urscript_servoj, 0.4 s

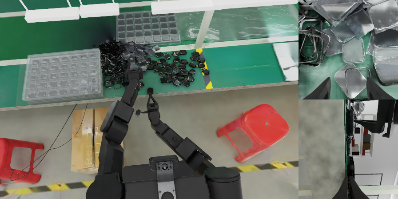R joints -19 1 44 -67 75 -10 35, 532 6 3, 100 8 0, 0 -1 100, 2. L joints 56 0 -42 39 35 26 -49, 696 93 30, 61 1 -79, 3 -100 0, 43. Camera 36 41 1165, 38 -2 -92, -9 -100 -2
servoj([-0.3372, 0.0257, 0.7662, -1.1661, 1.3073, -0.1775, 0.6101]) # right
rq_move(250) # right
servoj([0.9708, 0.0033, -0.7281, 0.6758, 0.6122, 0.4535, -0.8521]) # left
rq_move(145) # left

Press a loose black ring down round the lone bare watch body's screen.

rq_move(255) # right
servoj([0.9681, 0.0023, -0.7295, 0.6779, 0.6122, 0.4535, -0.8523]) # left
rq_move(151) # left
